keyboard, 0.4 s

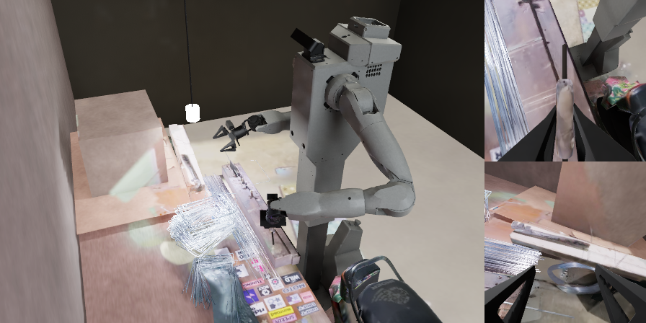R -117 1178 1880, -87 37 -32, -43 -27 86, 89. L 121 1252 1374, -1 84 53, 100 0 2, 22. Camera 1318, 0 56 83, 100 0 0

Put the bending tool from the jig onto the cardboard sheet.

L> r44 x22
